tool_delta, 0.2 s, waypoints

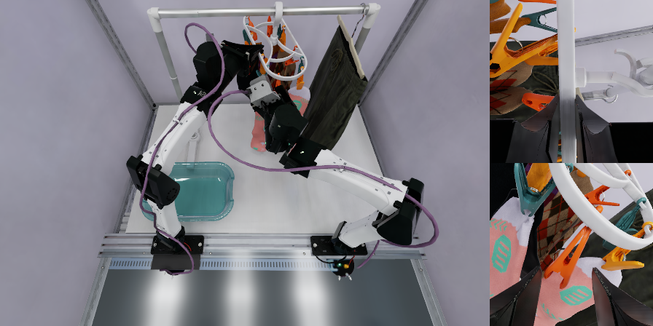R 85 443 484, 1 -8 100, 84 -54 -5, 43. L 29 377 610, 52 -9 85, 8 -99 -15, 12. Camera 865, -3 87 49, 100 3 0

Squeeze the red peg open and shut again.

R494495498504495496501 L500500500500499500488
